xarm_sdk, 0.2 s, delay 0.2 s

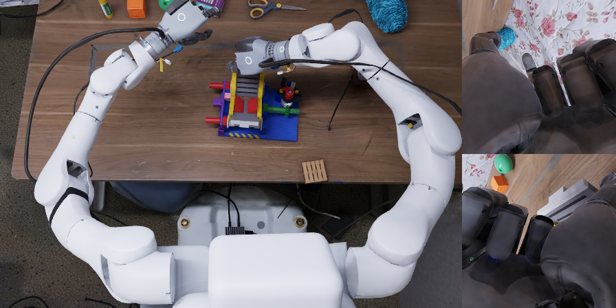R 592 -18 200, 64 -6 -76, -11 -99 -1, 90, tips -69 -119 230, -70 -224 229, -25 -142 130, -7 -151 124, 12 -154 121. L 673 89 262, 55 -38 -74, 62 -41 67, 36, tips -55 143 227, -55 188 228, -20 146 129, -1 148 123, 18 153 118. Camera -14 54 1279, 29 -1 -96, -2 -100 0
right.set_servo_cartesian([591.5, -18.2, 200.0, -179.1, -40.2, -6.9])
right.set_gripper_position(793)
right.move_thumb(-69.5, -118.7, 230.3)
right.move_index(-69.7, -224.3, 229.1)
right.move_middle(-25.3, -141.9, 130.5)
right.move_ring(-7.0, -150.5, 123.6)
right.move_little(12.2, -154.5, 120.9)
left.set_servo_cartesian([673.5, 88.6, 262.2, 138.1, 0.6, 56.5])
left.set_gripper_position(322)
left.move_thumb(-54.7, 142.5, 227.4)
left.move_index(-55.4, 188.2, 227.7)
left.move_middle(-20.4, 145.6, 129.1)
left.move_ring(-1.0, 148.5, 123.3)
left.move_little(18.1, 153.2, 118.4)

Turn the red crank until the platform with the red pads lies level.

right.set_servo_cartesian([594.7, -18.0, 250.5, -178.9, -40.7, -7.1])
right.set_gripper_position(815)
right.move_thumb(-69.3, -119.3, 230.4)
left.set_servo_cartesian([673.5, 88.7, 262.4, 138.1, 0.6, 56.4])
left.set_gripper_position(338)
left.move_thumb(-54.7, 143.0, 227.4)
left.move_index(-55.3, 187.8, 227.7)
